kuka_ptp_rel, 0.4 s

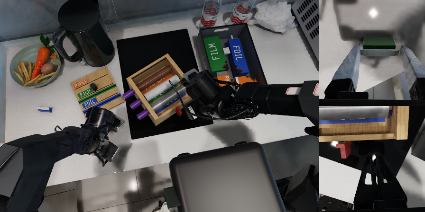R joints 40 101 -65 18 -20 15, 330 -119 124, 40 12 -91, 31 -95 1, 0. L joints -28 107 -54 20 8 19, 271 196 28, 1 -1 -100, -72 -70 0, 46. Camera 162 40 743, 29 -7 -96, -24 -97 0

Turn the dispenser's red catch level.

R: PTP_REL {A1 2.02, A2 0.60, A3 1.60, A4 -2.68, A5 -0.46, A6 0.35}
L: GRIP(0.8)
